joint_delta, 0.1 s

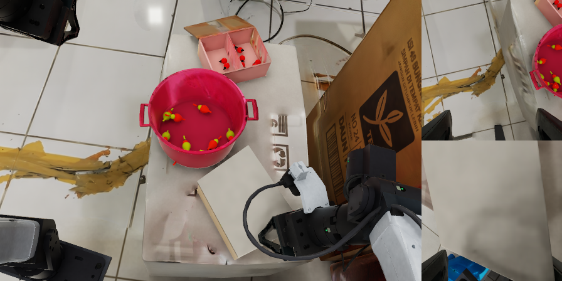R joints 4 69 42 -64 -27 -32, 159 -142 425, -6 45 -89, 57 -72 -40, 70. L joints 12 78 98 -85 7 12, 276 270 643, 44 -3 -90, -2 -100 2, 66. Camera -6 -5 1049, 42 4 -91, 29 -95 10

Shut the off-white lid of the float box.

R442544573440440412501 L500500500500500500499
